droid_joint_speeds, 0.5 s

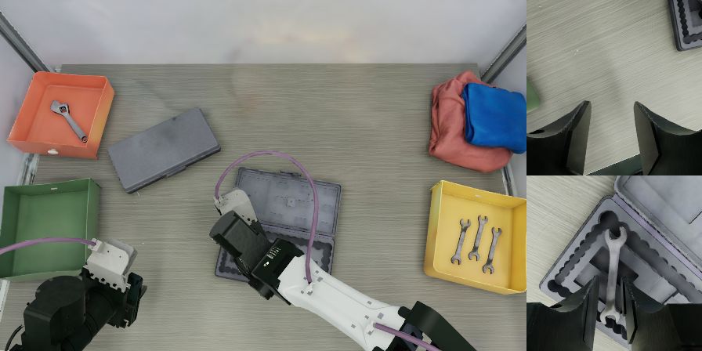R joints 51 113 74 -20 10 20, 292 35 37, 44 29 -85, 50 -87 -4, 21. L joints -17 39 32 -36 3 5, 211 238 134, 68 -27 -68, -37 -93 0, 45. Camera 135 -7 863, 37 1 -93, 1 -100 0

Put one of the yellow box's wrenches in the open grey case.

[-0.01, -0.15, -0.06, 0.01, 0.00, 0.01, 0.61, 0.00, 0.00, 0.00, 0.00, 0.00, 0.00, 0.52]
